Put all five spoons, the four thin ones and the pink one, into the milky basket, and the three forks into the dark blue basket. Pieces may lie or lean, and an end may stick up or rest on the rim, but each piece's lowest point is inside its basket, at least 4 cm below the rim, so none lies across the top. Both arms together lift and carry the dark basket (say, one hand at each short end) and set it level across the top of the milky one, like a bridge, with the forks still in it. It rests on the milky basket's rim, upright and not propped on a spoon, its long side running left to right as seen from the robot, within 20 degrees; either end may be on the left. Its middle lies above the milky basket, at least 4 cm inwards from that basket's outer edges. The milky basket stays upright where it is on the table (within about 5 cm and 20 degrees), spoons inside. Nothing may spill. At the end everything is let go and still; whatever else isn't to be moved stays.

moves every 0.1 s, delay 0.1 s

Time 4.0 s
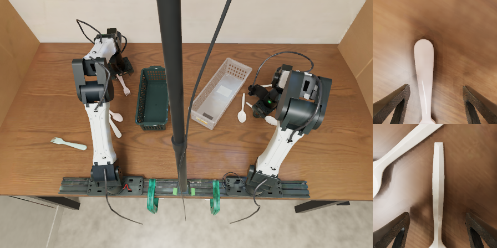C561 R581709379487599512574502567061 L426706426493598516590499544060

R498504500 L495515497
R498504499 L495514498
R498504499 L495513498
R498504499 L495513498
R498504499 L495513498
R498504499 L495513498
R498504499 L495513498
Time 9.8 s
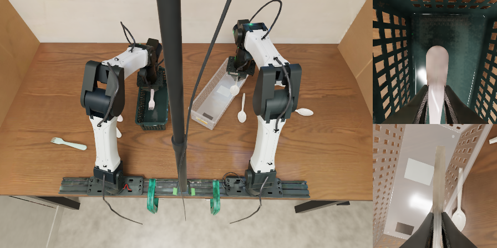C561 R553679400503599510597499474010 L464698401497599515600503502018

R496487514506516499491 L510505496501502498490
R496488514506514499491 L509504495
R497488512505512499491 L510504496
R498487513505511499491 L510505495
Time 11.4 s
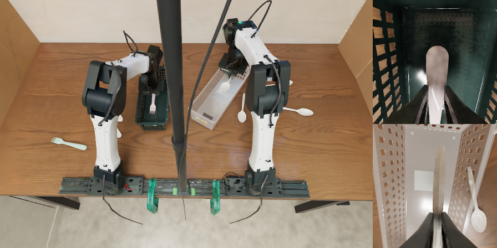C561 R548682404507599509588498453010 L465704400497599516600502501018

R503485506505503499491 L506496498
R503485506505502500491 L503496499
R502485506505502500491 L502496499
R501487505504501500491 L502496499
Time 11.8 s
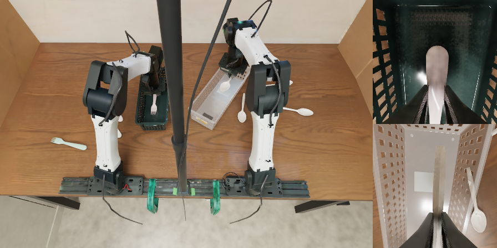C561 R549681405508599509588498452010 L466705400497599515600502501018

R501487505504501500491 L502496499
R501488505504501500491 L502495500
R501489504503501500491 L502495500
R501489503503501500491 L503495501
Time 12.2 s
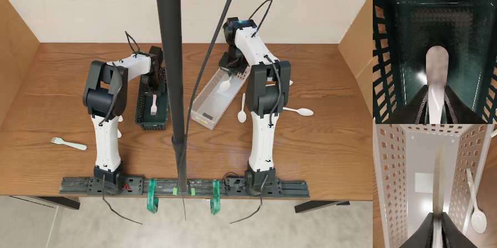C561 R549681405508599510588498452010 L466705399497599515600503501018

R501489504503501500491 L503495501
R501490503503501500491 L502495501
R501490503503501500491 L503495501
R501491503 L503494501
R501491503 L503494501
R501491503 L503495501
R501491503 L503495501
R501491503 L503495501
R501491503 L502495501
R501491503 L503495501
R501491503 L502495501
R501491503 L502495501
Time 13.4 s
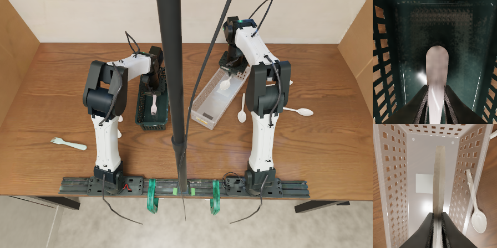C561 R549680406508599511587498452010 L466705399497599515600503501018

R501493502 L502495501
R501495501 L502495501
R501496500 L502495501
R501496500 L502495501
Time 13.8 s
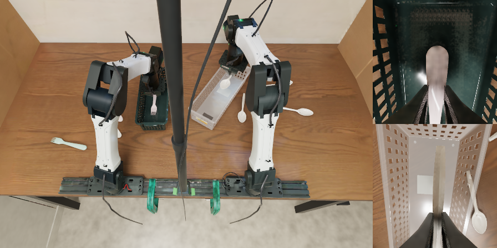C561 R549679406508599512587499451010 L466705399497599515600502501018

R501496500 L501495501
R501496500 L501495501
R501496500 L501495501
R501496500 L501495501
R501496500 L501495501
R501496500 L501495501
R501496500 L500496501
R501496500 L500497501
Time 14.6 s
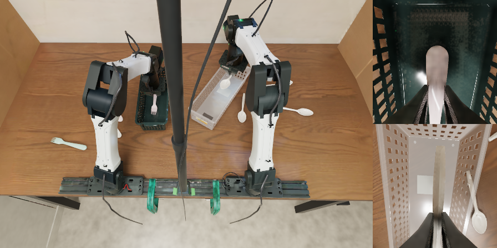C561 R549679406508599512587499451010 L467704400498599516600502501018

R501496500
R501496500
R501496500
R498506502501502500491 L500500500500500500514
R495517505501505500491 L500500500500500500514
R494528504500506500491 L500485500500500500512
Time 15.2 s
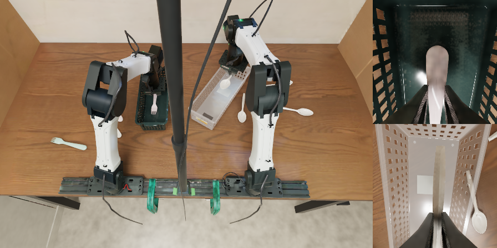C561 R549679408508599514586500450010 L467704400498599516600502501030

R494540499498506500491 L499470500
R496543494495505500491 L500462504
R498547492494504499491 L501454509504497499500
R498551493495503499491 L499453507503493499500
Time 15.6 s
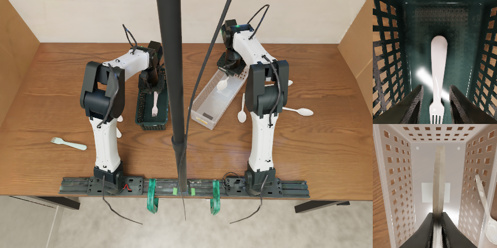C561 R548685409508598517584502445010 L466696398498599514600502501031

R499557492494502499491 L497454504503490499500
R499557490493501499491 L487460499503487499500
R499556489492500498491 L478466492503485499500
R500552488492500498491 L474473489502485500500
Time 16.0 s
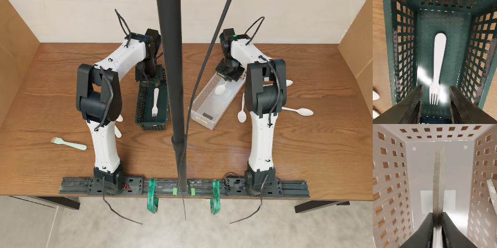C561 R547695410508598518582504443010 L465683397498599514600501509031

R499542488492499498518 L465482485502484500529
R500532488493499499518 L460494478499484501529
R499526489494499499514 L458500474498484502513
R499511489494499499500 L458502475498484502500
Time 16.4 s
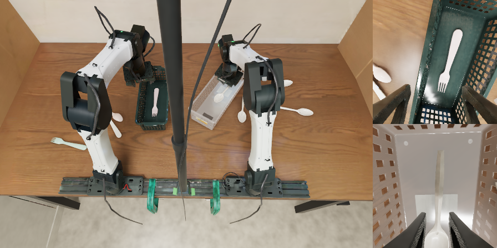C561 R547700410509598517582502443026 L456676391497599516597499524059

R499496490494499499500 L458503475498484502500
R499483492495499499500 L457503476499484502500
R497469501500502500500 L457504477499485502500
R497462504501504500500 L458503476499485502500
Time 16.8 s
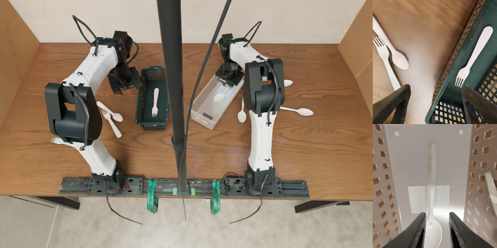C561 R548697407510599511582498443026 L444675382495599515592499539059

R498457504502507500500 L458504476499485503500
R498469506503505501500 L470504484499490503500
R508476506503508501500 L469504484499490503500
R518480504500511500500 L465505480498488502500
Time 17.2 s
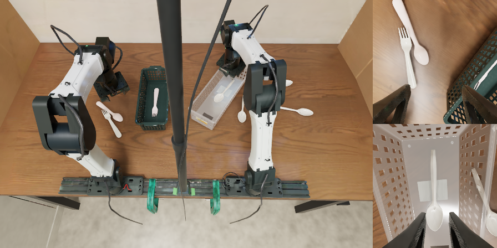C561 R548684408510599511579499439026 L434675376493599514586499551059

R525476506500513500500 L459504475498486502500
R537486511501516500534 L458503474499486502500
R544502511499516500534 L459504473498487502500
R547515509496516499517 L459505473498487502500
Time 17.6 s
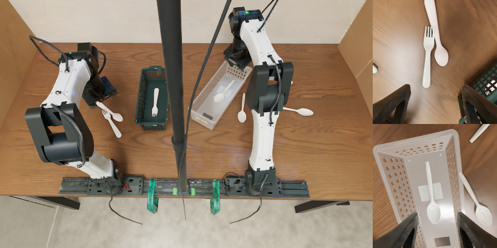C561 R557672410511598514569503428059 L420675367490599514575498566059

R547519508495515499500 L460506473497488501500
R546519508495515500500 L461506472497488501500
R545518508496515500500 L461505472497489501500
R546520509496515500500 L462507472497489500500
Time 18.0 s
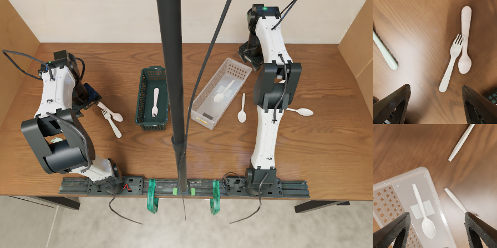C561 R570672412513598511558502419059 L409675360488599512564499577059

R546522508496515500500 L463510472497489500500
R546524508496515500500 L464512473497490500500
R544530507496515500500 L467517475498490500500
R542536507496515500500 L468521476498489499500
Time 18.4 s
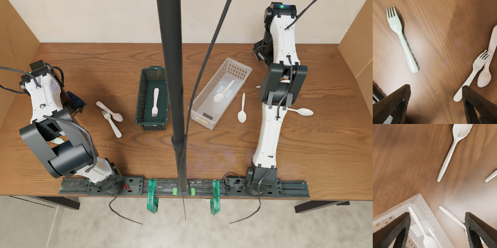C561 R586674415515598510543502410059 L395677352484598510550499587059

R540540506495515501500 L471525475497489498500
R533548504495515501500 L476532479497489498500
R527554503496516501500 L481541481496490497500
R521557500495516501500 L486545482495490496500
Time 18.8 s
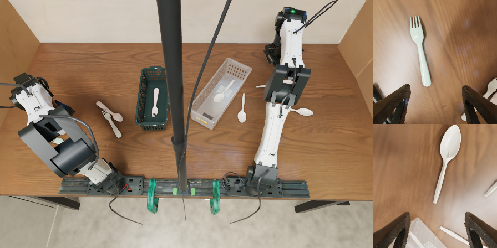C561 R597682417516598509528504404059 L385684346481598509538499592059

R514562494493514502500 L491546485496489496500
R510564493493512502500 L495544489496489496500
R506562490492510502500 L499540490496490496500
R504553490493507502500 L500535490496493496500
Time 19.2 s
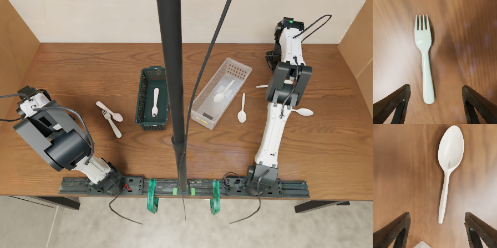C561 R599694418517598506517504402059 L383696345482598508530498595059

R504548490493504501500 L500530490496495497500
R504544489493503501500 L500526490496497497500
R504541489493502501500 L501524490496497497500
R504536489493502501500 L501519491496498497500
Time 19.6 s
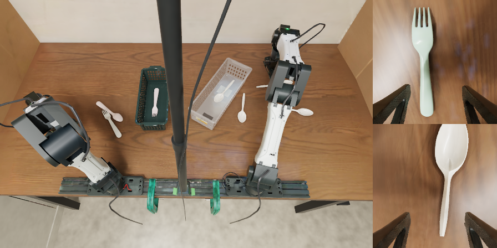C561 R600700418517598506515504401059 L383701345482598507528498596059

R504535489493501501500 L501518491496498497500
R503536490494501501500 L500517492496498497500
R503538489493501501500 L500519491496498497500
R503537488493501501500 L501519491496498497500
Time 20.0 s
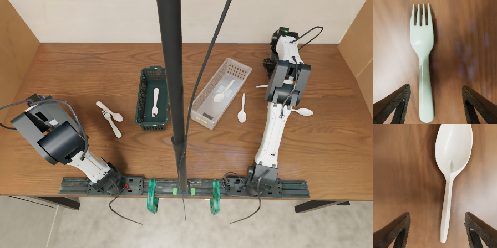C561 R600703419517598506514504401059 L383704345482598507527498596059

R503536489493501501500 L501519491496498497500
R503535488493501502500 L501516491496498497500
R503532488493501502500 L501514491496498497500
R502531488493501502500 L501512491496498498500
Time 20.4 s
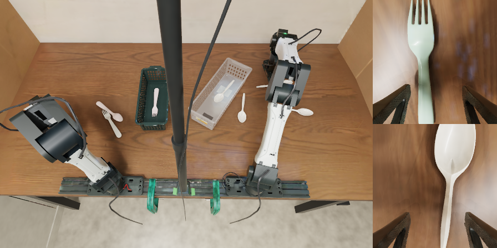C561 R600705419517598506514504401059 L383706344483598507527498596059

R503531488493501502500 L501511492496498498500
R503530488493501502500 L501511491496498497500
R502530488493501501500 L500510492496498498500
R503530488493501501500 L501510492496498498500
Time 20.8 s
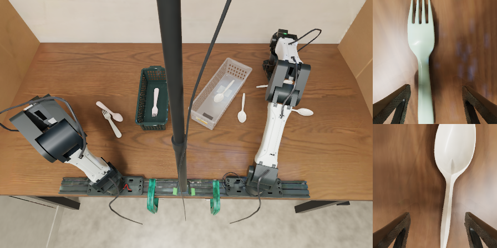C561 R600705419517598506514504401059 L383707344483598507527498596059

R503530488493501502500 L500510492496498498500
R503529488493501502500 L500510492496499498500
R503529489493501501500 L501510492496499498500
R503529489493501502500 L500510492496499498500
R503529489493501502500 L501510492496499498500
R503529489493501501500 L500510492496499498500
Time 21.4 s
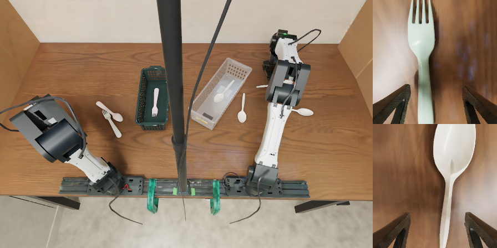C561 R600705418517598506514503401059 L383707344483598507527498596059

R503527489494501501500 L501510492496499498500
R503527489494501501500 L501510492496499498500
R503527489494501501500 L501510492496499498500
R503526489494501501500 L500510492496499498500
